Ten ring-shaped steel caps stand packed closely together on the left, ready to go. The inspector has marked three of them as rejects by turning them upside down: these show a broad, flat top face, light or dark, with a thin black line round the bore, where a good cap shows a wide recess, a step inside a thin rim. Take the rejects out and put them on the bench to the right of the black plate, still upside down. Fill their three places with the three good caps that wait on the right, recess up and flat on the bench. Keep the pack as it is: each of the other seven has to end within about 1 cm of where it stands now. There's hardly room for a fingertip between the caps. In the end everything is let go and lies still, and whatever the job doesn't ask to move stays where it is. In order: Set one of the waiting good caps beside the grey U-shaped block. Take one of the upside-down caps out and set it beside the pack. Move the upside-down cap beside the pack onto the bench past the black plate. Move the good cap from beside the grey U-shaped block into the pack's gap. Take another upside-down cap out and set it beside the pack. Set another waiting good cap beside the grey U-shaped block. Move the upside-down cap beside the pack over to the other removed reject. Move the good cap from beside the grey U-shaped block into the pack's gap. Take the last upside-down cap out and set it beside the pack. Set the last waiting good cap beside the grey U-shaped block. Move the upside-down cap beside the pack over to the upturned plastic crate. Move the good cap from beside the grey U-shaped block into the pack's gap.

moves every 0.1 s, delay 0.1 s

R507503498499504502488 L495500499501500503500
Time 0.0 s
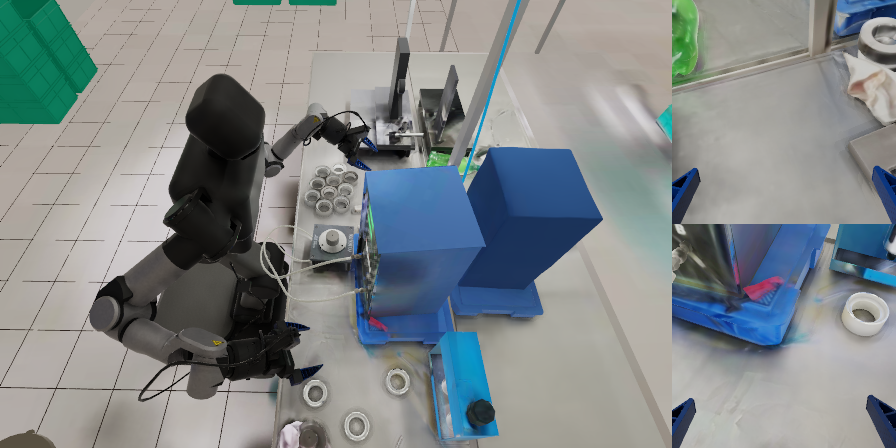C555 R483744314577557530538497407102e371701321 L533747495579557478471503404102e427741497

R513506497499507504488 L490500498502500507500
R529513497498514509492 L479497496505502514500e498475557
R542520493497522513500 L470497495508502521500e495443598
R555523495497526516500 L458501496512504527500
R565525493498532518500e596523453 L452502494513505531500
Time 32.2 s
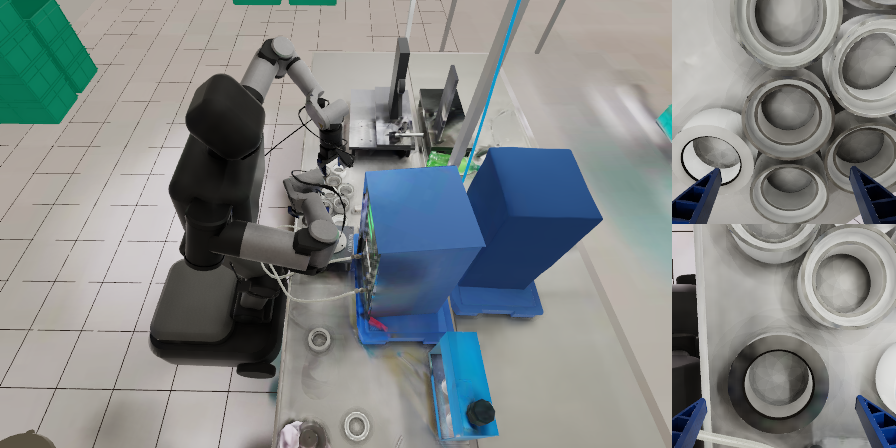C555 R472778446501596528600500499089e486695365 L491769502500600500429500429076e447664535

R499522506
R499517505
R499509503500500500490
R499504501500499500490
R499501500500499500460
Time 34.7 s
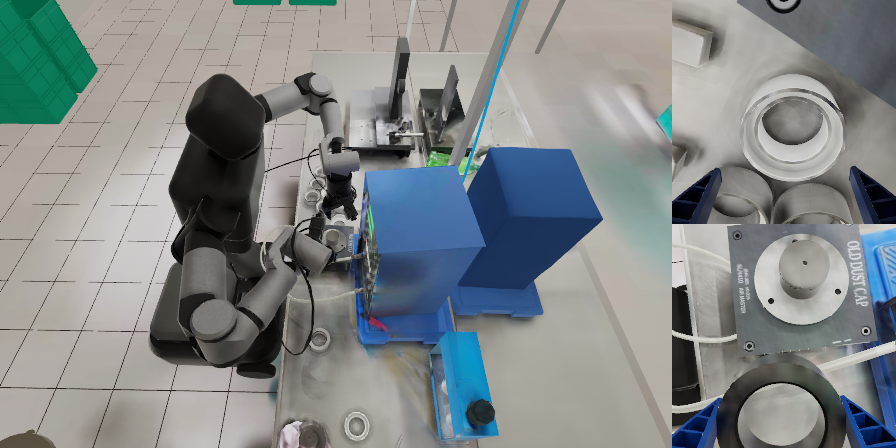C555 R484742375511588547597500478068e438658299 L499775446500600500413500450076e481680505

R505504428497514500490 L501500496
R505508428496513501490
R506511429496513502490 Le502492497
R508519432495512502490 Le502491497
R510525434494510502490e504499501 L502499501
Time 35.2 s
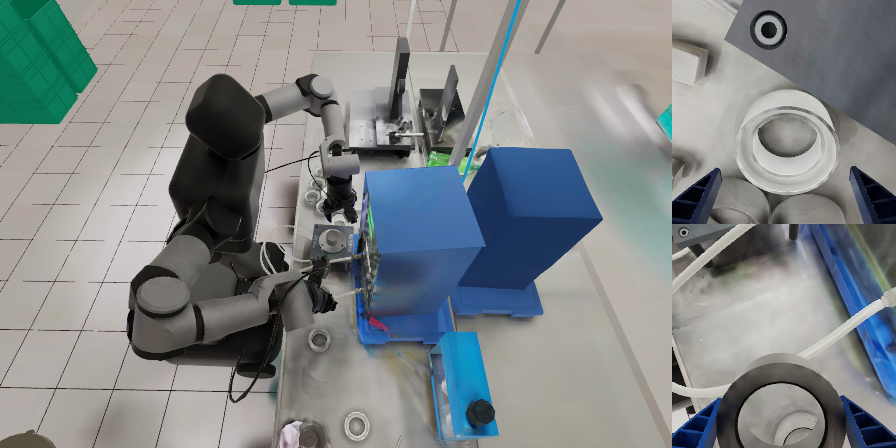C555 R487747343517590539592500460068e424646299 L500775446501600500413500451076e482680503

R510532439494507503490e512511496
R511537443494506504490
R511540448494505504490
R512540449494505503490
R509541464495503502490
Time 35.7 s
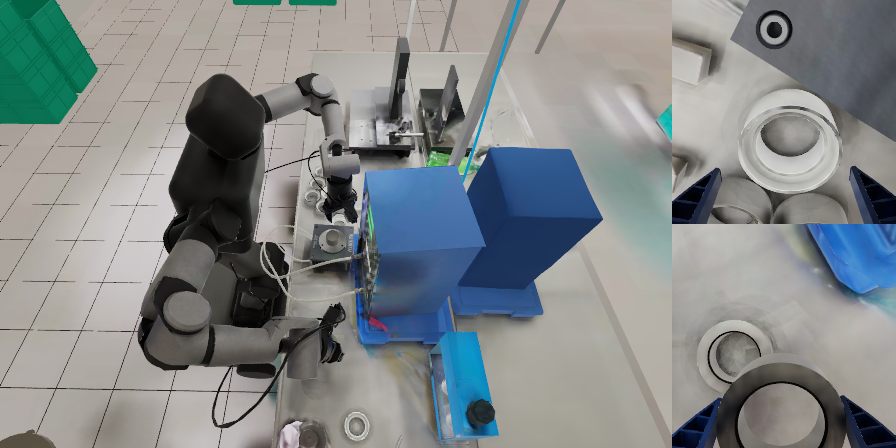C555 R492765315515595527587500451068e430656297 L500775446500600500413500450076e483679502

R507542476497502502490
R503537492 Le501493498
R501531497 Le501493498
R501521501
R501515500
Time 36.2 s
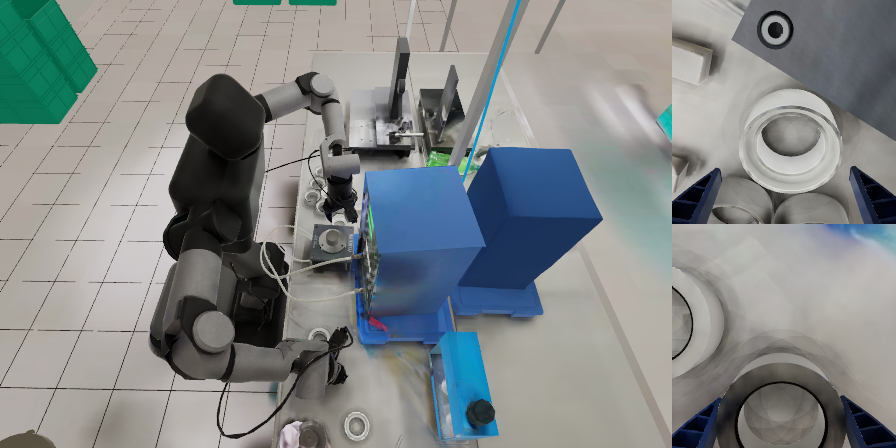C555 R494782309513596524586501450068e435668295 L500775446501600500413500451076e483677502

R502507499500500499522
R501503499500500499522
R501500500500500500519
hold
hold
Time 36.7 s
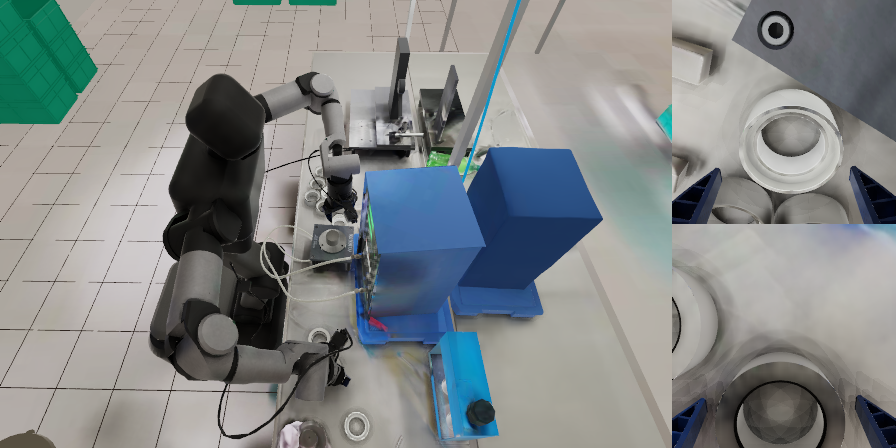C555 R494784309514596524586500450089e435670295 L500775446501600500413501451076e483677502

hold
hold
R501491500 L500504498
R501483500 L499508496
R502474497500502499500 L499514497
R502470496500504499500 L499517499
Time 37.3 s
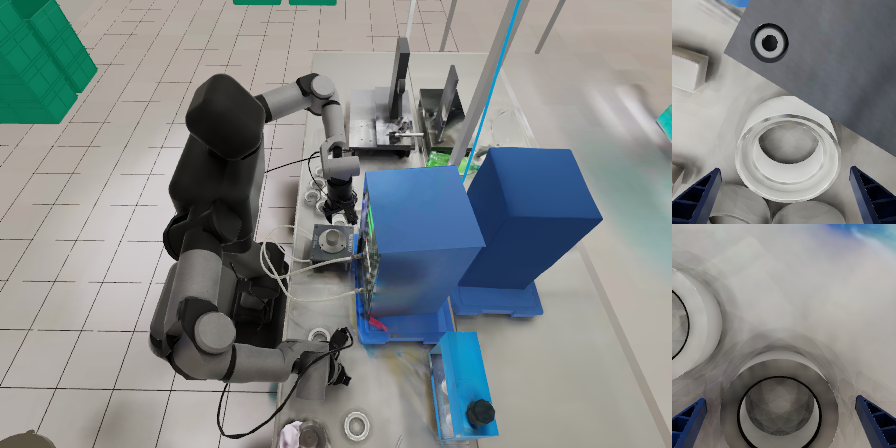C555 R494778309514596524586500449089e434667295 L500778444501600500413501451076e483679501

R505479488499513500500 L499516500
R508491483499520500500 L499513500
R510498475500528500500 L500507501
R512499469500534500500 L500503501
R512500466499536500500 L500500500500500500460
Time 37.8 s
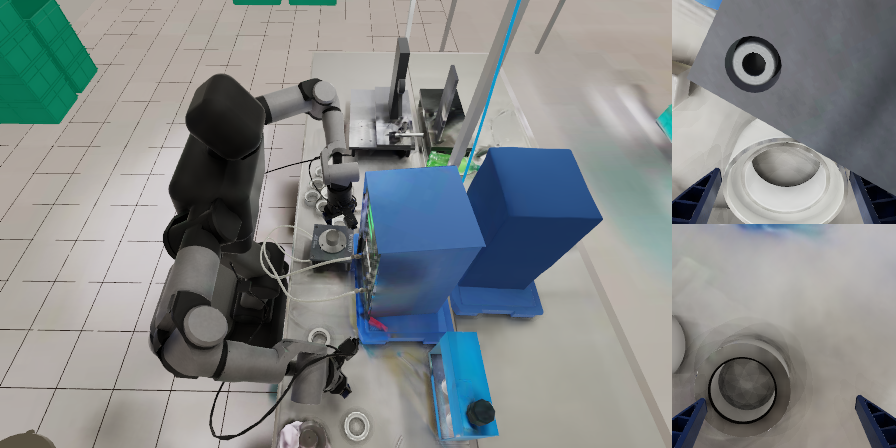C555 R499773299523596517558500418089e433663295 L500783444501600500413500450076e484682499

R513500467499535500500 L499500500500500501460
R513500468500535500500 L500493500500500500460
R514500469500535500500 L500486500500500500460
R514499469500535500500 L502474502500500500460
R514499470500535500500 L503465503
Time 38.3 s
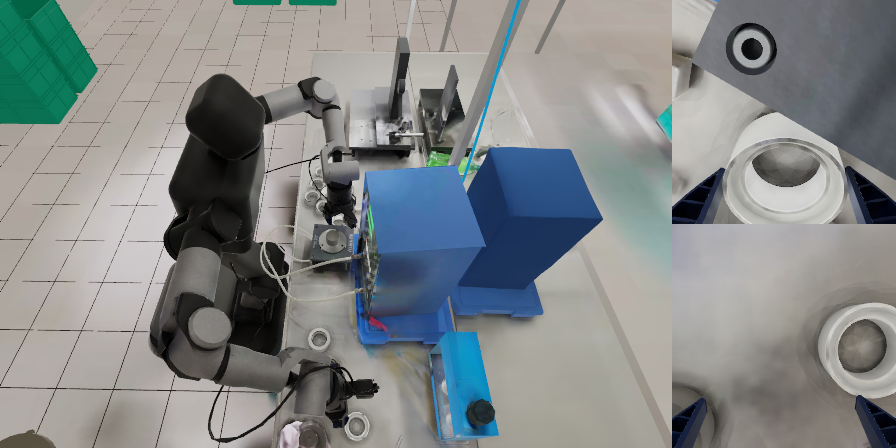C555 R506773283528596499495500400089e435666295 L499778445499600501413499450070e483679502

R513500471500533500500 L506473516499498499490
R512500473500531500500e510519501 L509484527499497499490
R509500481500521500500e507516501 L511494546500494499490
R506500489500513500500 L511498555500493500490
R502501495500506500500 L512501563500491500490
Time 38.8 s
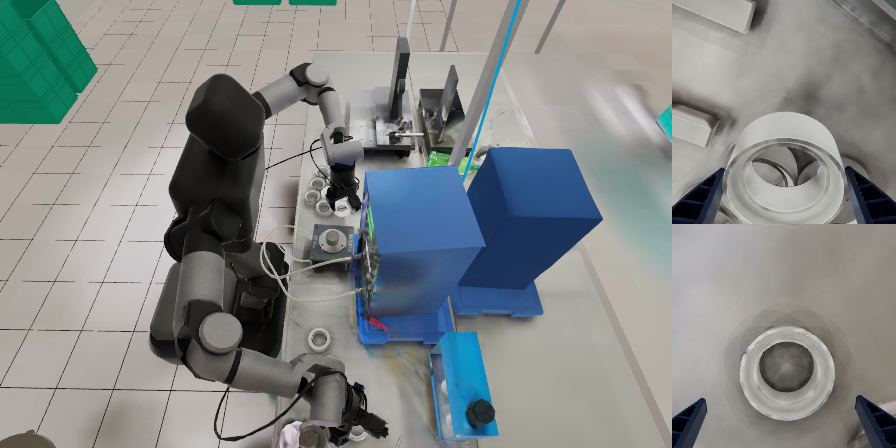C555 R511773271524596486451500413089e439672296 L503770462500600500417500445070e476673513

R502500499 L513501563500491500490e471500534
L513500564500491500490e471502530
L513500563500490500490
L513500557500491500490
L512499552500493499490
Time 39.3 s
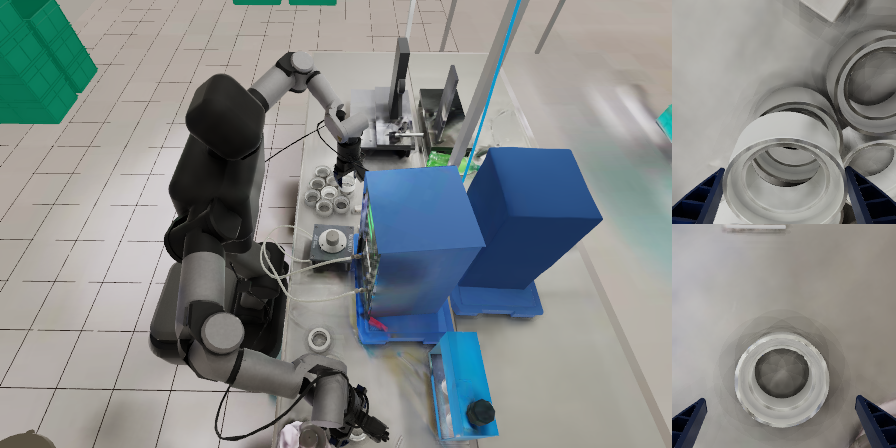C555 R511772271524596486450500414089e440672296 L509771493499600500425500433070e463672526

L509499535500495499490
L506499523500496500490
L503499509
L502498504
L501498500
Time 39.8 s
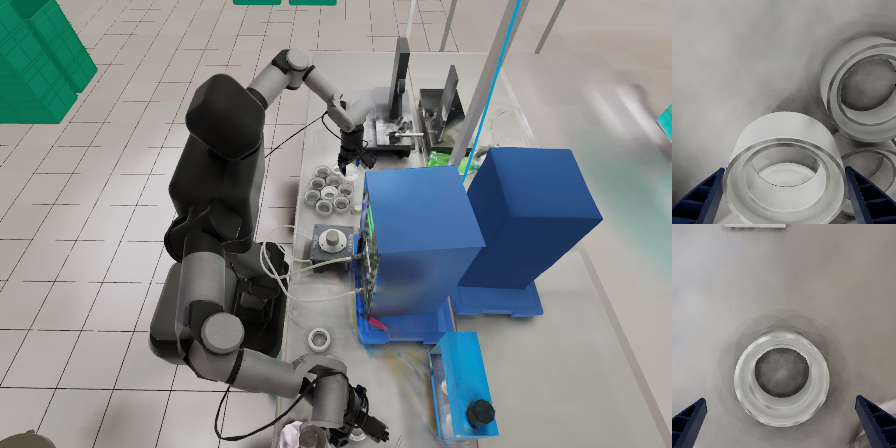C555 R511773271524596486450500413089e440672296 L511772504499600500429500430070e460671529

L501498500
L502498500
L501498500
L501499500
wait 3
L500506500
L499511499
L498516499
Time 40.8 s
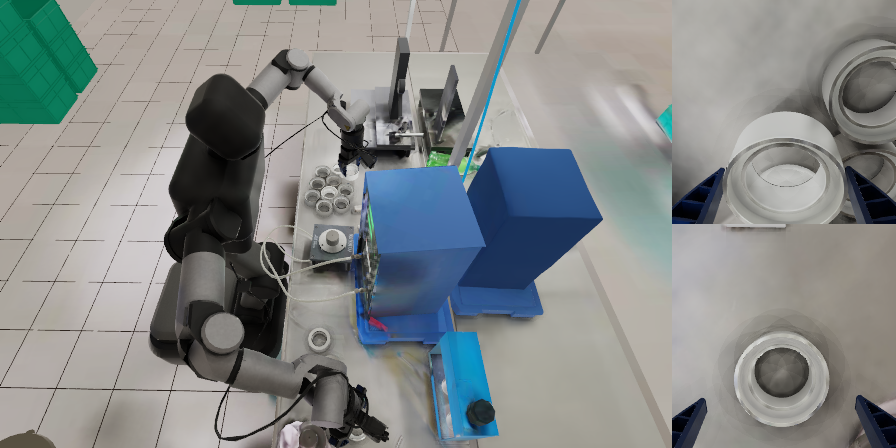C555 R511773271524596486450500413089e440672296 L511773503500600500429500430070e460672529

L499518500
L499518501
L499517501
L499514501
L499511501
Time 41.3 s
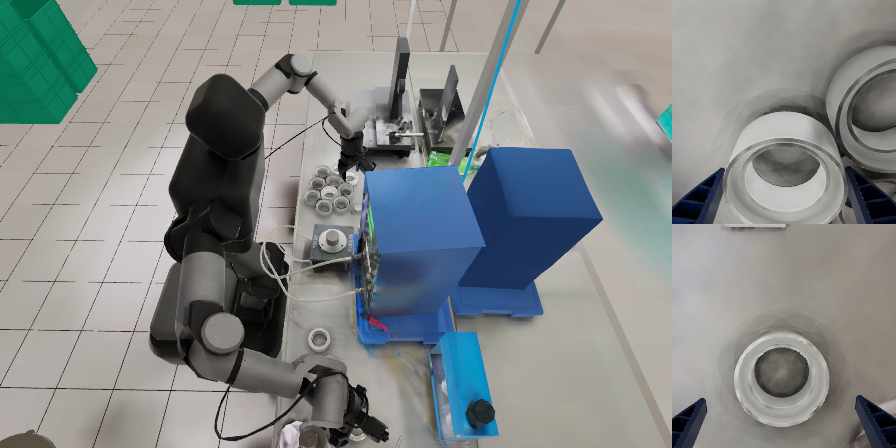C555 R511773271524596486450500413089e440672296 L511781503500600500429500430070e462676528

L499507501500500500514
L499504501500500500507
L500502501501500500505
L499502501
L499502500
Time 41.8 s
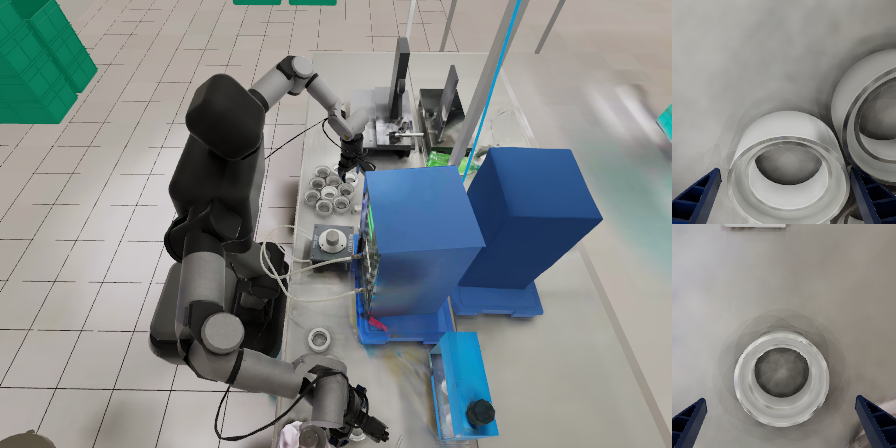C555 R511773271524596486450500413089e440672296 L511782504500600500429500430076e462677528

hold
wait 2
L500496500
L501491500
L500483501
L499477501
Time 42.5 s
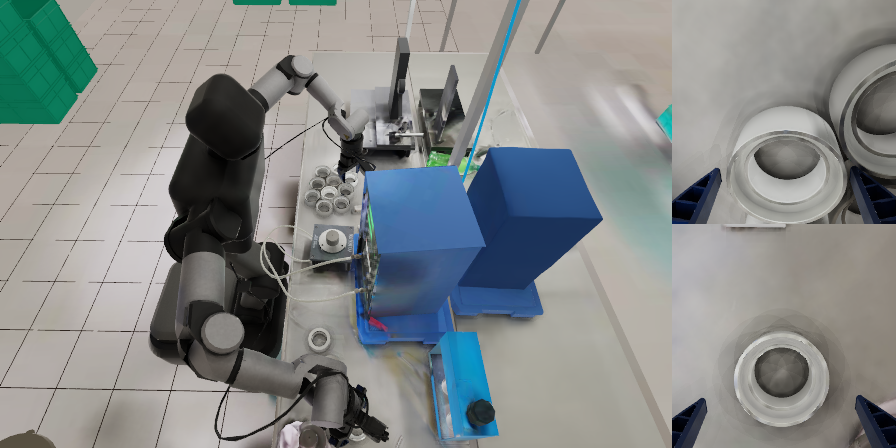C555 R511773271524596486450500413089e440672296 L511779504499600501429500430076e461675528

L492482508
L485489515
L476497525
L470502530
L474503525
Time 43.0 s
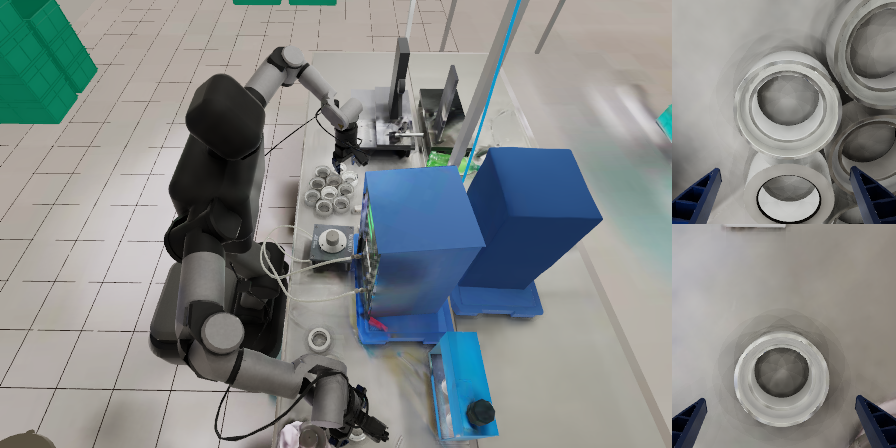C555 R511773271524596486450500413089e440672296 L501775514500600500429500430076e453670533

L483502517
L493501507
L496501503
hold
hold
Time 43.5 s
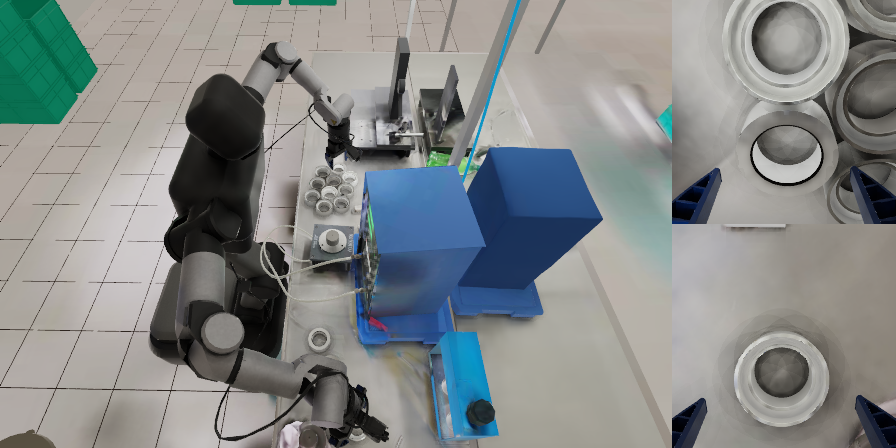C555 R511773271524596486450500413089e440672296 L498775517500600500429500430076e448668535

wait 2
L500505499
L500511499
L500515499
L499516500
L500513500
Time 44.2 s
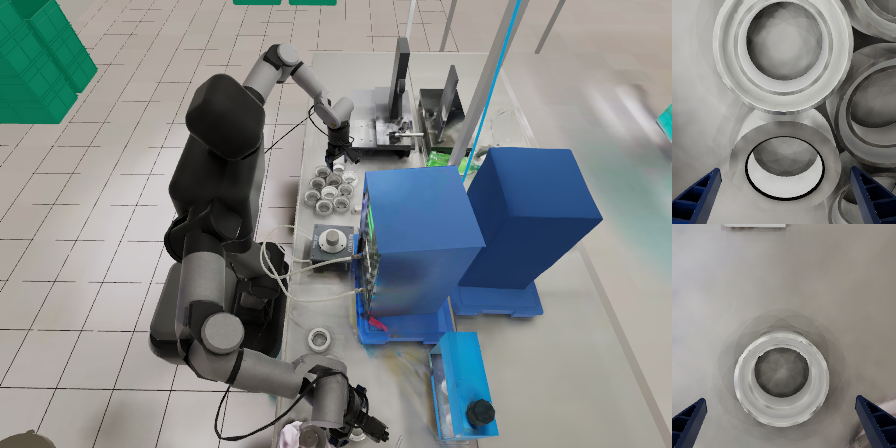C555 R511773271524596486450500413089e440672296 L498780516500600500429500430076e449670535

L500511501
L501506500
L500503500
R501506499 L500500500500500500460
R502513499 L500499500500500500460
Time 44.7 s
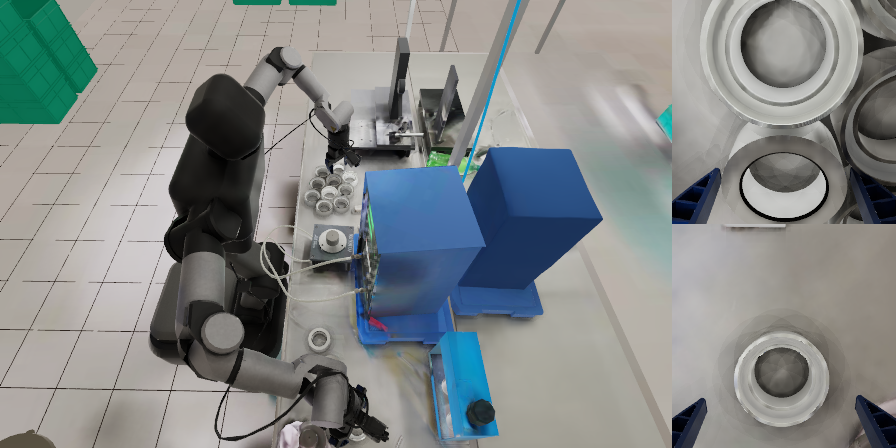C555 R512774271524596486450500414089e441675296 L498783517500600500429500430067e450671534

R504521498 L500493500500500500460
R505525497 L501487500500500500460
R505522498 L504481500500500499460
R504516498 L505477499
R503508498500500500490 L503472497
